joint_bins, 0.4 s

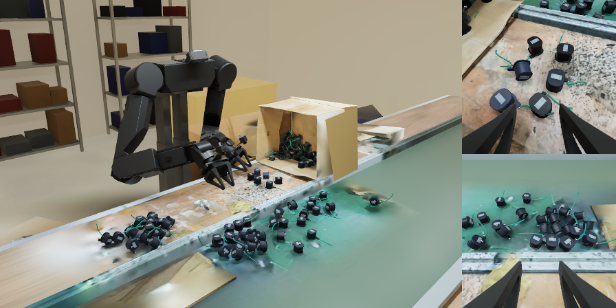R joints -19 25 44 -111 -15 -47 56, 466 -165 127, 85 0 -53, 0 -100 0, 42. L joints -16 -1 -42 113 -36 61 -66, 267 125 56, 71 36 -60, 42 -91 -5, 48. Camera 1408 -997 700, -70 63 -34, 67 74 0

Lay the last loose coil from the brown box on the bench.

128 128 128 128 128 128 128 108 122 138 125 147 87 109 95 126
